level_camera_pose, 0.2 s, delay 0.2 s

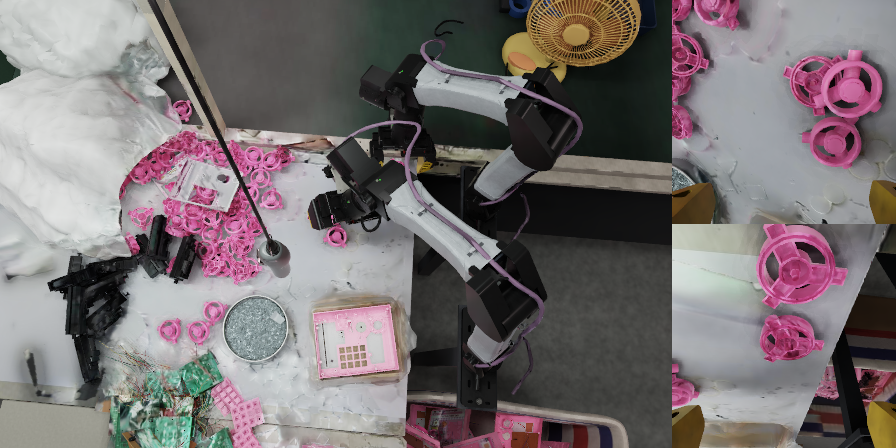R 138 995 407, -2 93 -38, 100 3 2, 77. L -1 968 291, -41 91 2, 87 39 30, 72. Camera 1088, 0 96 27, 100 0 0
R535749352498593462600503502077 L500742323459591502587539530072

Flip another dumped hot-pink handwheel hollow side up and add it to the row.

R535746352496586449599495484078 L498750330458591502588540526072
